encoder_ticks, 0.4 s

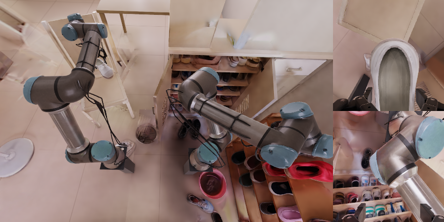R joints -45 -126 107 -36 -82 -141, 82 -463 167, 49 31 -82, -15 95 27, 87. L joints 94 -65 63 -73 -100 143, 593 430 89, -24 -19 -95, 67 -74 -2, 76. Camera -199 -47 860, 48 -1 -87, 2 -100 2
1538,619,3261,1635,1112,439,87,3113,1305,2766,1215,908,3671,76

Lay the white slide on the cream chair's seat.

1259,763,3337,1461,1137,415,88,3223,1491,2630,1195,966,3884,35
